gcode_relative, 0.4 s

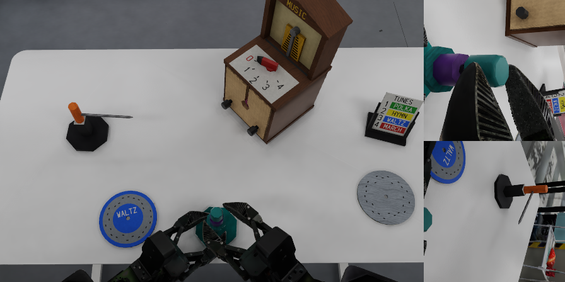R 337 -7 119, 68 61 -42, 66 -75 -1, 47. L 338 -6 33, 59 -68 -42, -75 -66 0, 46. Camera 139 -4 858, 44 1 -90, 0 -100 -1

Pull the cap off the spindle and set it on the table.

T1 G91 G1 X0.4 Y-0.2 Z-0.1 A0.0 B0.0 C0.0 S46.1
T2 G91 G1 X0.3 Y-0.3 Z-0.1 A0.0 B0.0 C0.0 S46.3
